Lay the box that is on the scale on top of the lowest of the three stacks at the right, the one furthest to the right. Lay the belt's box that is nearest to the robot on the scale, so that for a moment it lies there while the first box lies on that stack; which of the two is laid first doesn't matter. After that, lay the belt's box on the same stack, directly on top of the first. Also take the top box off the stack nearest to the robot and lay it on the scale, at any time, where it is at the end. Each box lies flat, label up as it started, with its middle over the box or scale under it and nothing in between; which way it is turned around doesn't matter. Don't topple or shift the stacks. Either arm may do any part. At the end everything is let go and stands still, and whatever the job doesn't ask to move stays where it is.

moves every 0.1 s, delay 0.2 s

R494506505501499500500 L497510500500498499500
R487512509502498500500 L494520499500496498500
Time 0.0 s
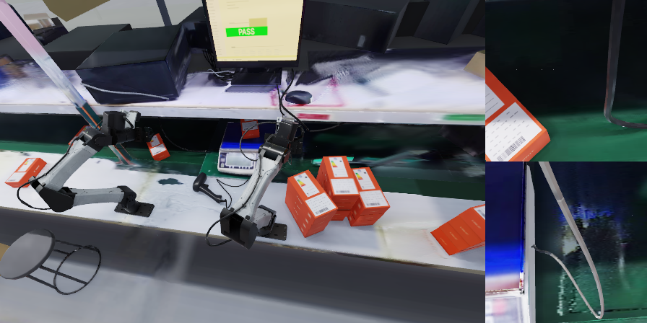C550 R526658405518556581597501478098 L368657441517557580597504476098

R480521515503497499500 L490531502500492497500
R478523516504499499500 L486531504502488496500
R482521513503500500500 L485528506502487497500
R483522514503502500500 L484526509501486498500
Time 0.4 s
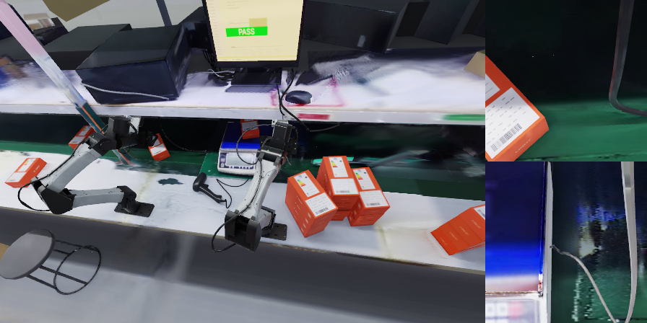C550 R519664410513554583599500485098 L367668441515558580598502480098

R482522516505502500500 L483522512502486498500
R480524517505501500500 L483522513501485499500
R482524517504502501500 L481526517500484500500
R482521519503502501500 L480528521500482500500
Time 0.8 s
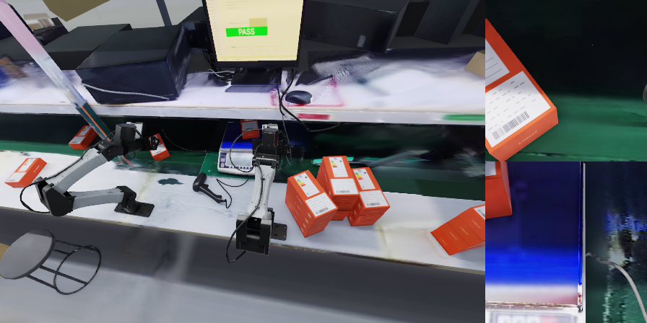C550 R511673416509550586599500489098 L363677443507558581600500492098

R486518517502503500500 L481528520499483501500
R488517517501503500500 L481527521499483501500
R488514518502503500500 L480526523500482500500
R487510520503502500500 L478527525500481500500
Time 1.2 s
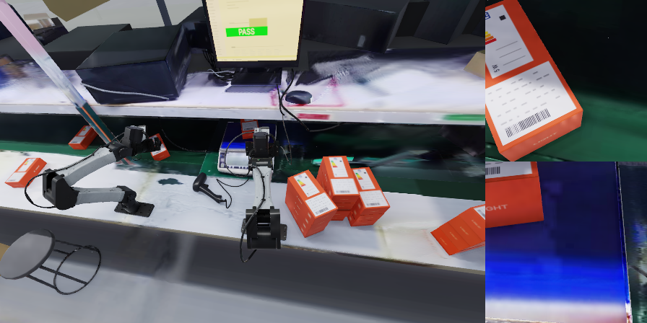C550 R504679423508548588600500491098 L360688450494561579600500507098

R492508514502503500500 L482519517500486501500
R493508515501503500500 L482519517500486501500
R491506519503502500500 L481519522501485500500
R487507524503501501500 L478526526499482500500
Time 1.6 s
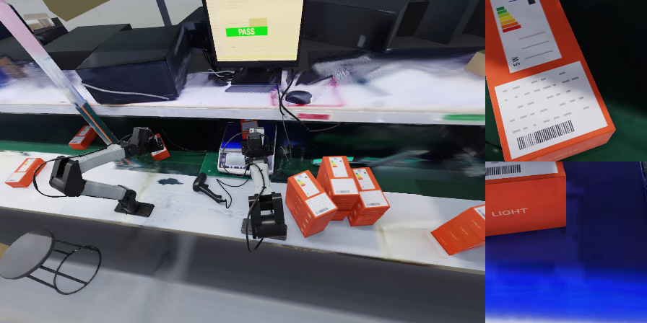C550 R500682428508545589600500492098 L355696458483562577598500522098

R491505517 L482518519500486501500
R491504518502502500500 L483513522502487499500
R491497521504502500500 L484508527505488497500
R490497523504502500500 L484512528504488497500
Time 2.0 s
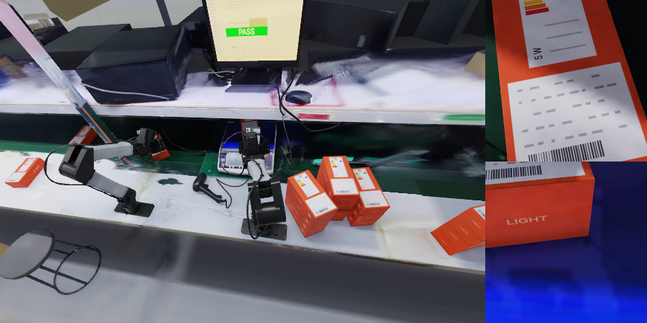C550 R496686435507544589600500493098 L351707463473565571594501535098

R492493522505502501500 L487507526504489498500
R494485518506502501500 L492498522505492498500
R494482519506502501500 L493495521506494497500
R494481520507501501500 L494494521506495497500
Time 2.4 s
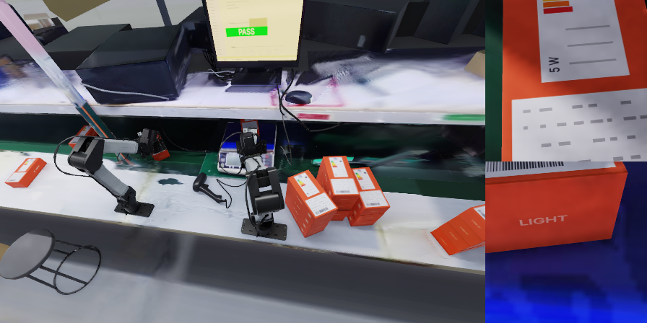C550 R493691439507545589600499493098 L346715469468567567590500544098

R494482520507501501500 L495497520505496497500
R495483517506501501500 L497497519505497497500
R495483517506501501500 L498496518505498497500
R495482517506501501500 L498495518505498497500
